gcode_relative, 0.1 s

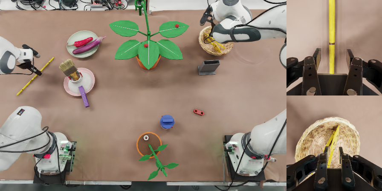R 690 -419 133, 29 -17 -94, 82 -47 34, 24. L 459 727 27, 7 -3 -100, -54 -84 -1, 46. Camera -84 17 1053, 35 1 -94, 0 -100 -1

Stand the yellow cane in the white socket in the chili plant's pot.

T1 G91 G1 X0.0 Y0.0 Z0.0 A0.0 B0.0 C0.0 S23.4
T2 G91 G1 X0.3 Y0.1 Z0.0 A0.0 B0.0 C0.0 S45.0
